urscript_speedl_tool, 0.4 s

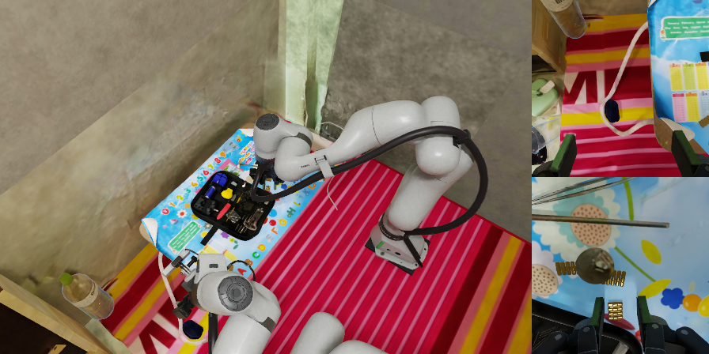R 8 1218 764, 2 100 -2, 100 -2 -5, 36. L -205 1066 332, -42 86 28, 59 3 80, 91. Camera 1231, 0 84 55, 100 0 0

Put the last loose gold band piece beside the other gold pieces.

speedl(in_tool([-0.001, 0.000, 0.000, 0.00, 0.02, 0.00]), a=5) # right
rq_move(153) # right
speedl(in_tool([0.000, 0.000, 0.000, 0.00, 0.00, 0.00]), a=5) # left
rq_move(0) # left
